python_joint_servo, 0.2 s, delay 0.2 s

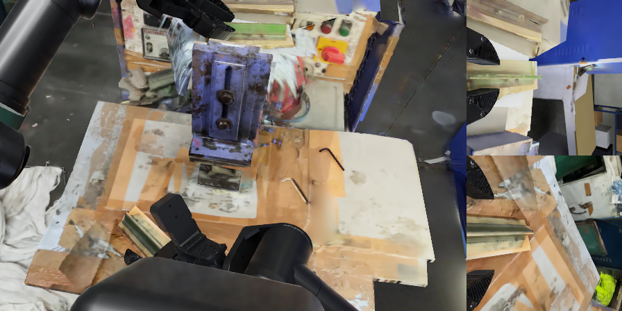R joints -31 -19 57 -117 -52 59 -27, 384 152 23, 46 61 -64, 80 -60 0, 89. L joints -84 22 -44 -53 18 36 -79, 654 67 339, 15 -83 -53, -98 -18 0, 31. Camera -6 -10 841, 60 3 -80, 15 -99 7
right.servo_j([-0.535, -0.327, 0.996, -2.035, -0.910, 1.032, -0.465])
right.gripper.move(0.089)
left.servo_j([-1.463, 0.385, -0.775, -0.921, 0.322, 0.620, -1.383])
left.gripper.move(0.031)

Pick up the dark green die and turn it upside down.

right.servo_j([-0.544, -0.309, 1.013, -1.998, -0.893, 1.015, -0.454])
right.gripper.move(0.052)
left.servo_j([-1.463, 0.385, -0.775, -0.921, 0.321, 0.620, -1.385])
left.gripper.move(0.032)
